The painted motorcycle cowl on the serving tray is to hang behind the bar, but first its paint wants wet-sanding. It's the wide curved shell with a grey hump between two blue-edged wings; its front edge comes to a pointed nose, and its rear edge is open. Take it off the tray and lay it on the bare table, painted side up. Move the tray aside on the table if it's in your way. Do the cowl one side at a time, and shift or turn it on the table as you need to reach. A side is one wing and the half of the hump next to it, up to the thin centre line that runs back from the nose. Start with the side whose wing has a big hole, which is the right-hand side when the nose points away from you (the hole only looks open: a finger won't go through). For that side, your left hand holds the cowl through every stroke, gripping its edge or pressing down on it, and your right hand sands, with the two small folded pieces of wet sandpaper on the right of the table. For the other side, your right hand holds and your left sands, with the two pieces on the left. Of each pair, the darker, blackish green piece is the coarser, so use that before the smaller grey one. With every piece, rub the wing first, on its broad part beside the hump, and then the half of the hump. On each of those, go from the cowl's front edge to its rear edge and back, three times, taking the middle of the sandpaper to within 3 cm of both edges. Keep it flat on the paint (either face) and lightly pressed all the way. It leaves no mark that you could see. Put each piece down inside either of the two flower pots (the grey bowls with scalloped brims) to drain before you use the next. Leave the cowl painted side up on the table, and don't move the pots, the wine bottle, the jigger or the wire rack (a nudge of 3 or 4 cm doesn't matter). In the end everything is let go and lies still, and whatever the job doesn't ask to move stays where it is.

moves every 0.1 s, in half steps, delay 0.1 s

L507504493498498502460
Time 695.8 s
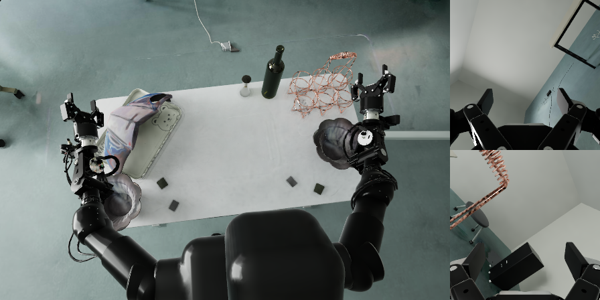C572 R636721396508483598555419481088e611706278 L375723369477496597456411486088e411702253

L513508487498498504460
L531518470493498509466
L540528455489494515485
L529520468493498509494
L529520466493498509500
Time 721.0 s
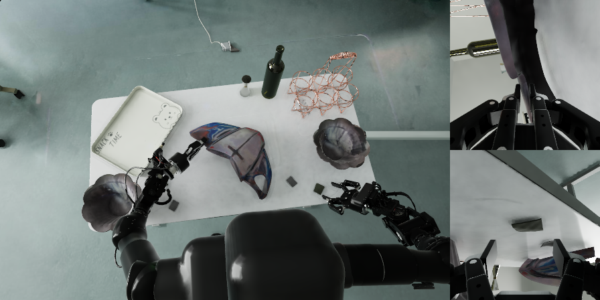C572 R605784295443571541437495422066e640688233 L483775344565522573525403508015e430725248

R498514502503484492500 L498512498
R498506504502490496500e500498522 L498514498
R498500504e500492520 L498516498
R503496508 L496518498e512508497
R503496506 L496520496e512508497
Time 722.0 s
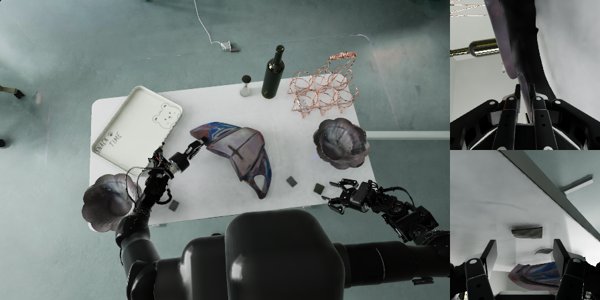C572 R605786296443573537444498417066e640689236 L483775345565521573524403506015e432726249

L497520494496500506490
L497520494496500506490
L497520494496502506490
L497520494496502506490
L497520494498500506490
L497520494498500506490
L497520492498500506490
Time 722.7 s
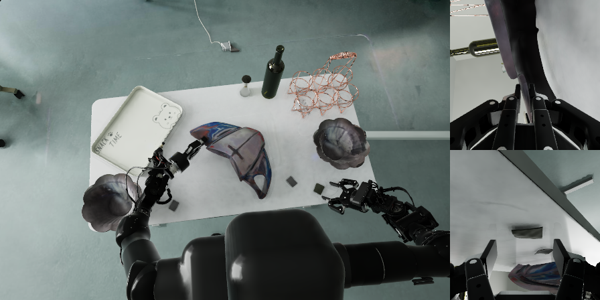C572 R605786296443573537444498417066e640689236 L483775345565521573524403506015e432726249

L497520492496500506490
L497520492496502506490
L497520492496502506490
L497520492498502506490
L497520492498502506490
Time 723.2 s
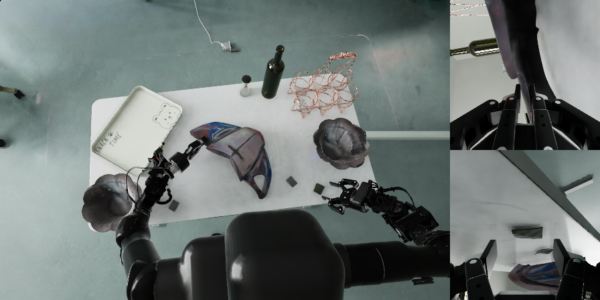C572 R605786296443573537444498417066e640689236 L483775345565521573524403506015e432727249

L497520492498502506490
L497520492495500508490
L497520492495500508490
L497520492498502506490
L497520492498502506490
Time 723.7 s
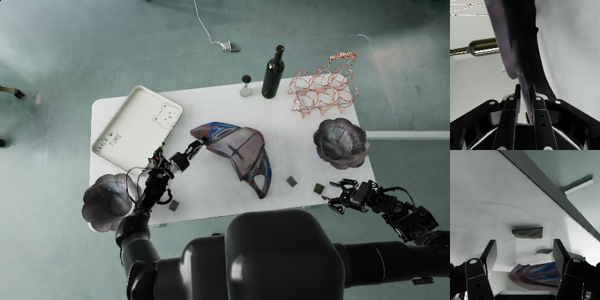C572 R605786296443573537444498417066e640689236 L483775345565521573524403506015e432727248

L497520492496502506490
L497520492496502506490
L497520492496502506490
R492504505 L497520492496502506490
R483506509 L497520492496502506490
R473510512 L497520492496502506490
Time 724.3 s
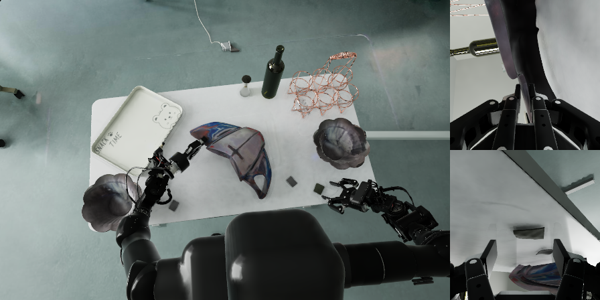C572 R604786296443573537444499417066e640689237 L483775345565520573524403506015e432727249

R469512511 L497520492496500506490
R473510510 L497520492498500506490
R479512506e496506520 L497520492498502506490
R486514505e496506522 L497520492496502506490
R491506509 L497520492495502508490
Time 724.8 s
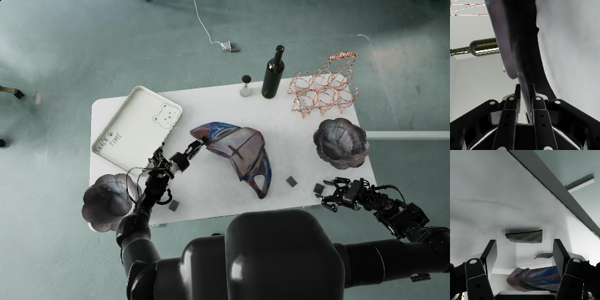C572 R599790298443573537444498417066e639692239 L483775345565520573523403506015e433727249

R493504507 L497520492495502508490
R494510501 L497520492498500506490
R496510500 L497520492498500506490
R496508500 L497520492496502506490
R496508498 L497520492496502506490
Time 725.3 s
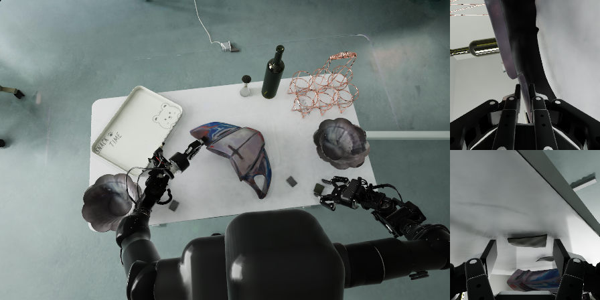C572 R599791299443573537444499417066e639693241 L483775345565520573524403506015e432727249

R496508498e497500514 L497520492496502506490
R496510498e497500516 L497520492496502506490
R500512498 L497520492498502506490
R502512496 L497520492498500506490
R503512492 L497520492496500506490
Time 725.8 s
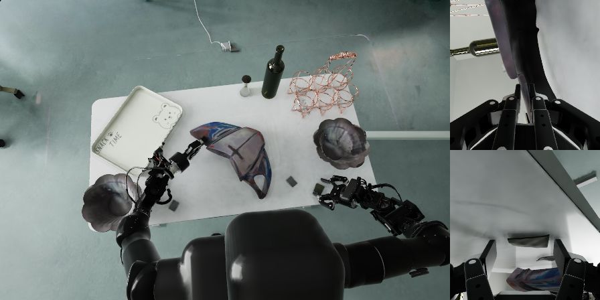C572 R598791300442572538445499417067e638694242 L483775345565520573523403506015e432727249

R503512490 L497520492496502506490
R503512490 L497520492496502506490
R503512490 L497520492495502508490
R505512490 L497520492497502508490
R503512490 L497520492498500506490
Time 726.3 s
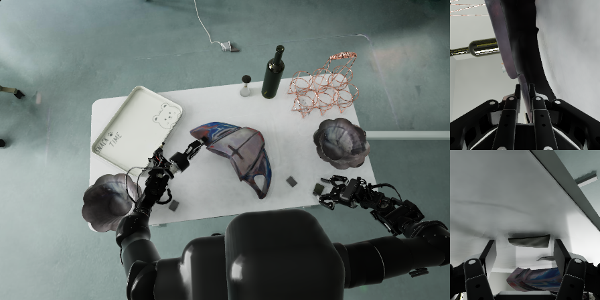C572 R598791300442572538445499417067e638694243 L483775345565521573524403506015e432727249

R503512490 L497520492498500506490
R505512490 L497520492496502506490
R505512490 L497520492496502506490
R503512490 L497520492496502506490
R503512490 L497520492498502506490
R503512490 L497520492498502506490
R505512490 L497520492496500506490
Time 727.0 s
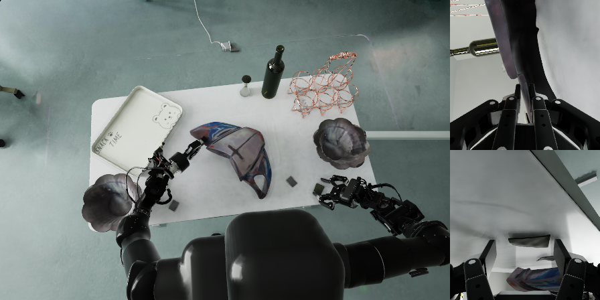C572 R598791300442572538445499417067e638694242 L483775345565520573524403506015e432727249

R507498489496500498475 L497520492496500506490
R509486487496500498475 L497520492496502506490
R509488491496502498484 L497520492498502506490
R504496496 L497520492498502506490
L497520492495502508490
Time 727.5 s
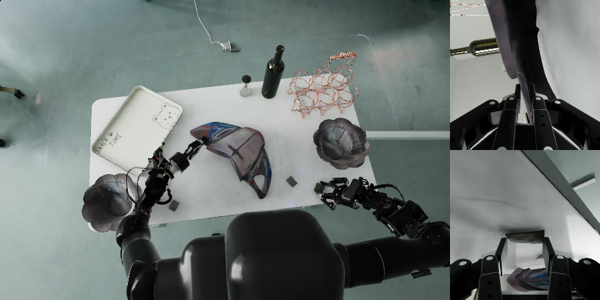C572 R599790299443573537444498417043e639691242 L483775345565520573523403506015e433727249

L497520492495502508490
L497520492496500506490
L497520492498500506490
L497520492498502506490
L497520492498502506490
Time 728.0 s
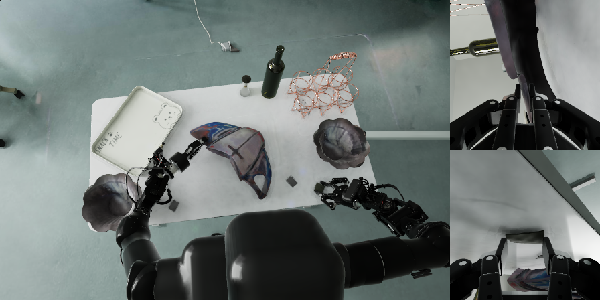C572 R599790299443573537444498417043e639691242 L483775345565520573524403506015e432727249

L497520492496502506490
L497520492496502506490
L497520492496502506490
L497520492496500506490
L497520492495500508490
R498500500500500500492 L497520492496502506490
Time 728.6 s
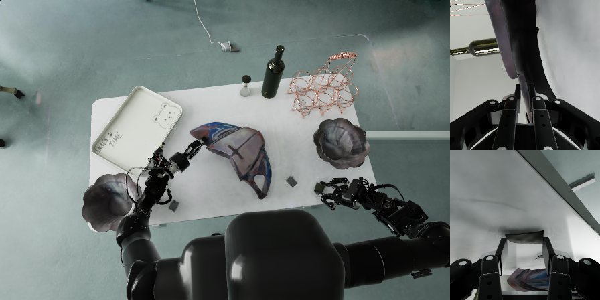C572 R599790299443573537444498417043e639691242 L483775345565521573524403506015e432727249

R498500500500500500492 L497520492498502506490
R498498500502500500495 L497520492498502506490
L497520492497502508490
L497520492498502506490
L497520492496502506490
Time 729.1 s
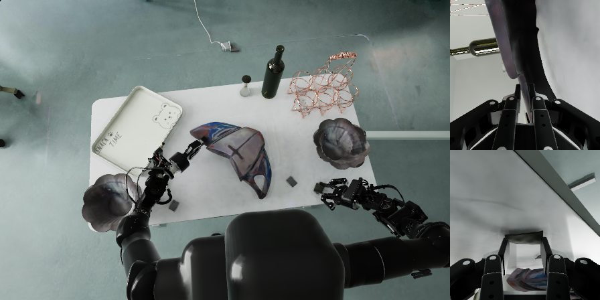C572 R599790299443573537444498417038e639691242 L483775345565520573523403506015e432727249

R502500500500500500462 L497520492495502508490
R502500500500500500462 L497520492495500508490
R502500500500500500463 L497520492498500506490
L497520492498502506490
L497520492496502506490
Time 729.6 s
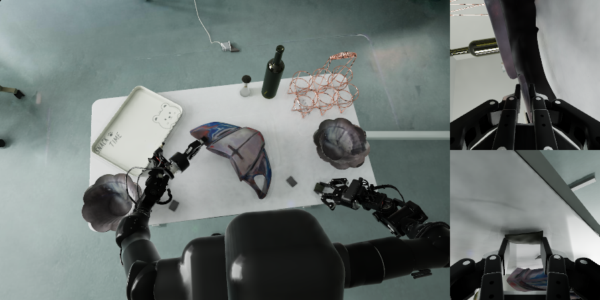C572 R599790299443573537444498417038e639691242 L483775345565521573524403506015e432727248

L497520492496502506490
L497520492496502506490
L497520492496502506490
L497520492498502506490
L497520492498502506490
L497520492496500506490
L497520492495500508490
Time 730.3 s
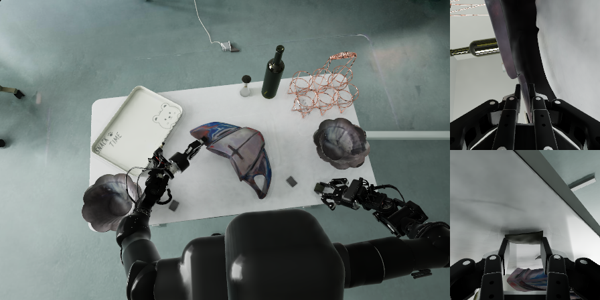C572 R599790299443573537444498417038e639691242 L483775345565520573523403506015e433727249

L497520492495502508490
L497520492498502506490
L497520492498502506490
L497520492496502506490
L497520492496502506490
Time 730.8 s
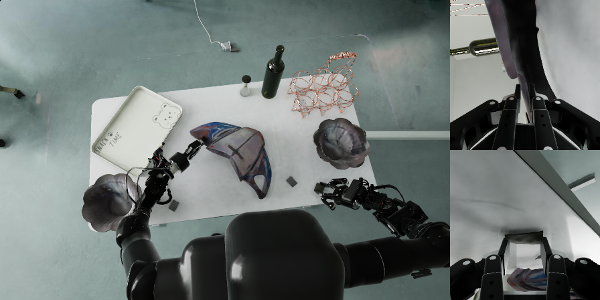C572 R599790299443573537444498417038e639691242 L483775345565520573524403506015e432727249

L497520492496502506490
R500492500 L497520492498502506490
R500486500 L497520492498502506490
R498470500 L497520492495502508490
R498456502 L497520492495500508490
R485446511500504504490 L497520492496500506490
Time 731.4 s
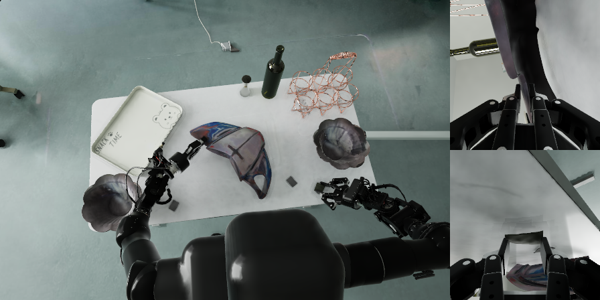C572 R598785298442573537444498417038e640688241 L483775345565521573524403506015e432727249

R468446517499508508490 L497520492498502506490
R452452524499510512490 L497520492498502506490
R444460525497512514490 L497520492496502506490
R442464527497512514490 L497520492496502506490
R440468527499510514490 L497520492496502506490
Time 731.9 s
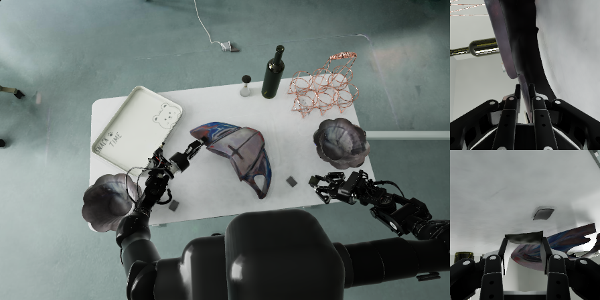C572 R588774304439568541437490423038e641682241 L483775345565520573524403506015e432727249

R438472527499512514490 L497520492496502506490
R432474526497512516490 L497520492496500506490
R430480526497510516490 L497520492496500506490
R429486530499510516490 L497520492498502506490
R427490528499512516490 L497520492498502506490
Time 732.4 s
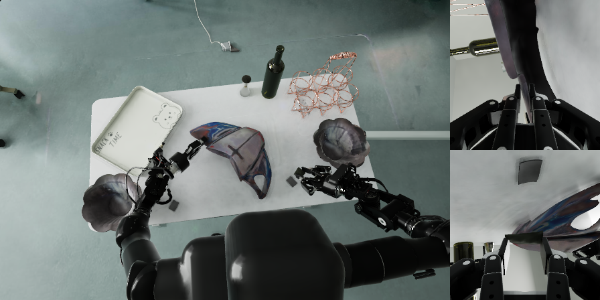C572 R574768311436562546431480430038e640686243 L483775345565521573524403506015e432727248

R425494528497512516490 L497520492496502506490
R425500528497510516490 L497520492496502506490
R425500530499510516490 L497520492496502506490
R453500516499506510490 L497520492496502506490
R459510511500504506490 L497520492495500508490
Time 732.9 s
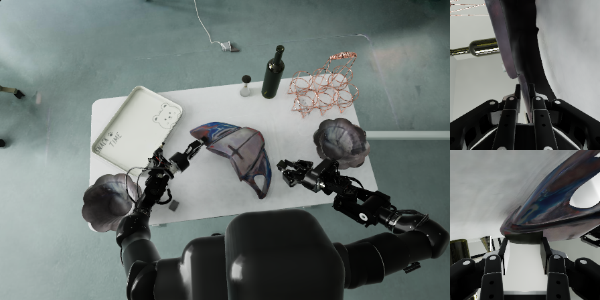C572 R558768318434554552427470438038e636698247 L483775345565520573523403506015e432727249

R461520515500504506490e480534520 L497520492497500508490
R455520510497504508490e478534522 L497520492498502506490
R465512513500504506490 L497520492498502506490
R471508510 L497520492496502506490
R482514504 L497520492496502506490
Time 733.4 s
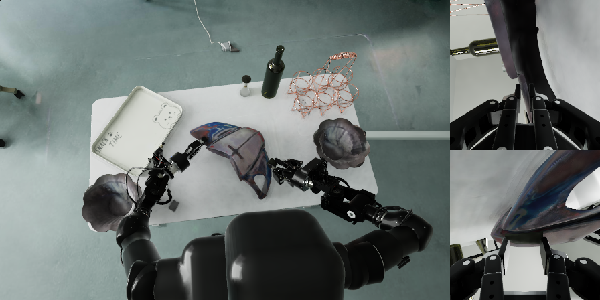C572 R549771321433552554426466441038e632705251 L483775345565520573524403506015e432727249

R488516501 L497520492496502506490
R492516499 L497520492496502506490
R492514499 L497520492496502506490
R492510497 L497520492496502506490
R494508498 L497520492498500506490
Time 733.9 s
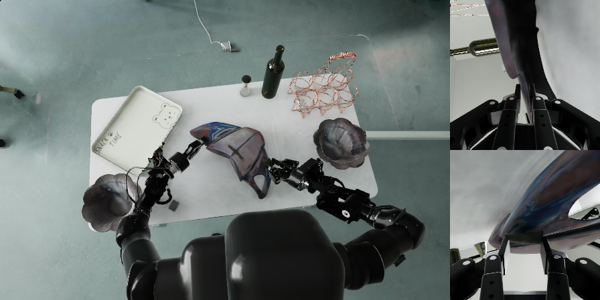C572 R547775321433551554426466441038e630708252 L483775345565521573524403506015e432727249

R494508498 L497520492498500506490
R496508498 L497520492496502506490
R494508498 L497520492496502506490
R496506498 L497520492496502506490
R498504498 L497520492497502508490
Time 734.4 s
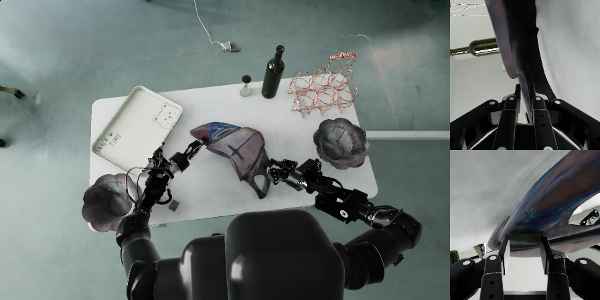C572 R546776322433551554426466441038e629709252 L483775345565520573523403506015e432727249

R498504496 L497520492497502508490
R498504496 L497520492496502506490
R498502496 L497520492496502506490
R498502496 L497520492498500506490
R498502496 L497520492498500506490
L497520492496502506490
L497520492495502508490
L497520492495502508490
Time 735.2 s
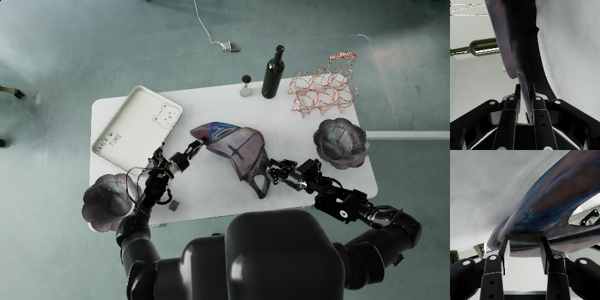C572 R546776321433551554426466441038e629709252 L483775345565520573523403506015e433727249

L497520492498502506490
L497520492498500506490
L497520492496500506490
L497520492496502506490
R494498496500496502490 L497520492496502506490
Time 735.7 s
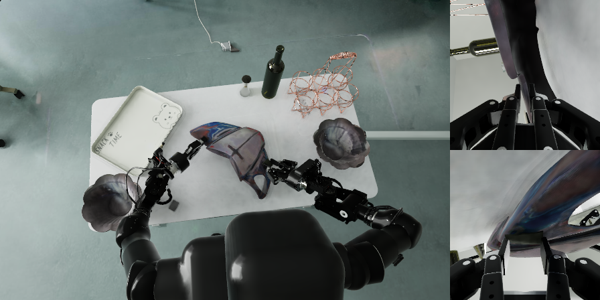C572 R546776321433551554426466441038e629709252 L483775345565521573524403506015e432727248

R489496491500490504490 L497520492498502506490
R485494487504488498490 L497520492498502506490
R485494487509488493490 L497520492496502506490
R483492485509488493490 L497520492495500508490
R483494487509488491490 L497520492495500508490
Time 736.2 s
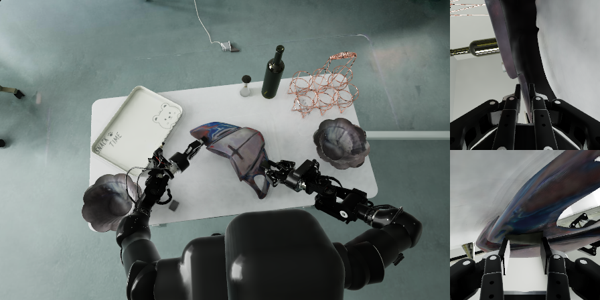C572 R543775319430551551431470434038e629709253 L483775345565520573524403506015e433727249

R483494487507488493490 L497520492498502506490
R483494487506486495490 L499520492498502506490
R485494487506486495490 L499520492496502506490
R481494484504486496490 L499520492496502506490
R479494482502486498490 L499520492496502506490
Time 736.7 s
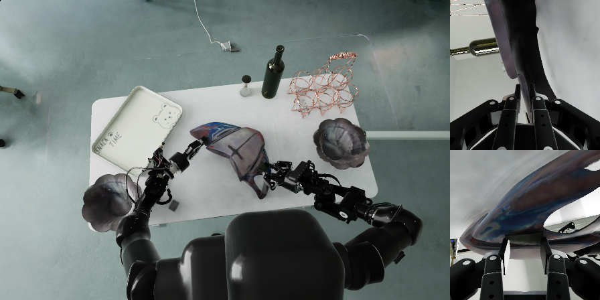C572 R540774316429552546436479426038e629708255 L483775345565520573524403506015e432727249

R483494487502488498490 L499520492496502506490
R483494485502486498490 L499520492496502506490
R483494485502486498490 L499520492496502506490
R485494487504488498490 L499520492496502506490
R485494487504488498490 L497520492496502506490
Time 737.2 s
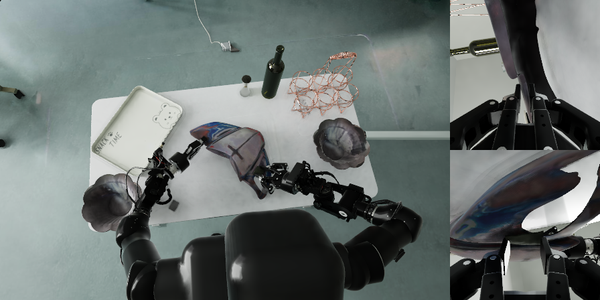C572 R535773312425553539445482418038e628707256 L483775345565520573524403506015e432727249

R485494487504486498490 L497520492496502506490
R485494487506486497490 L499520492496502506490
R487494489508488495490 L499520492498502506490
R485494487508488495490 L499520492498500506490
R485494489509488493490 L497520492495500508490
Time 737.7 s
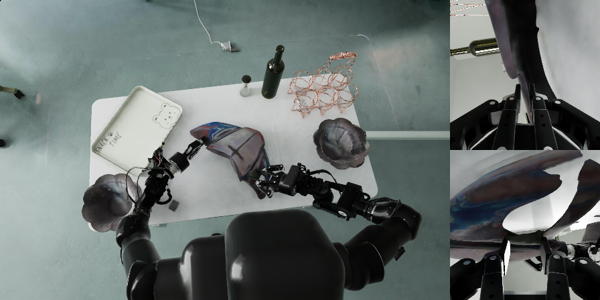C572 R532773307423554533455488412038e628706258 L483775345565520573523403506015e432727249

R487496489511488493490 L499520492495502508490
R485496487511488493490 L499520492496502506490
R487496487511488491490 L499520492498502506490
R487498483509488493490e496486524 L499520492498502506490
R489498489506490495490e494484524 L499520492496502506490
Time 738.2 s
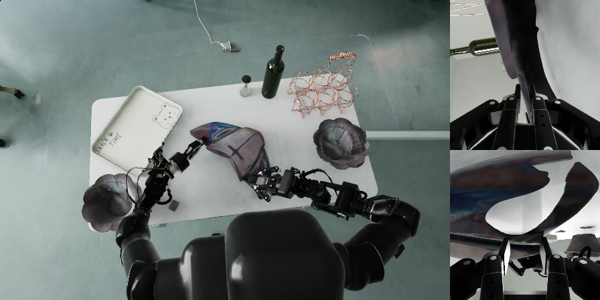C572 R528773303424558529464499407038e627705260 L483775345565521573524403506015e432727248

R494498496506492495490 L499520492496502506490
R494498496511494493490 L499520492496502506490
R493500493515496489490 L499520492496502506490
R493502491515496489490e492490521 L499520492496502506490
R493502493506496495490e492486525 L499520492496502506490
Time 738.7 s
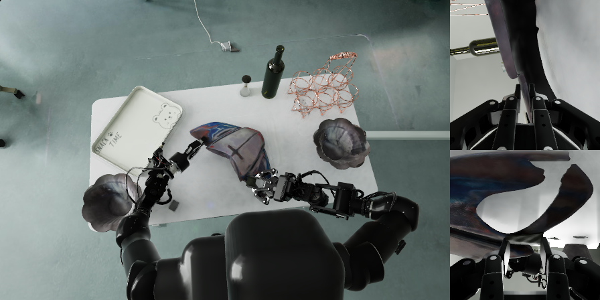C572 R527773301427561531469511405038e626704263 L483775345565520573524403506015e432727248

R494502496 L499520492498502506490
L499520492498502506490
L499520492496502506490
L499520492495502508490
L499520492495502508490
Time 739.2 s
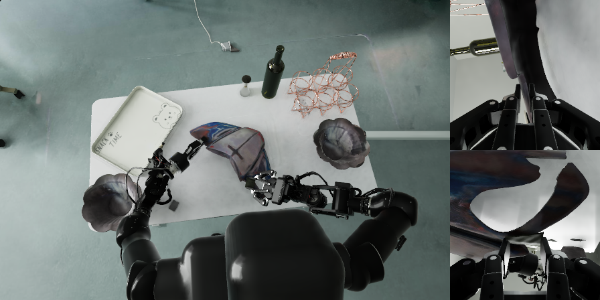C572 R526773300427561530471513405038e625702266 L483775345565520573523403506015e433727249

L499520492496502506490
L499520492498502506490
L499520492498502506490
L499520492496502506490
L499520492496502506490
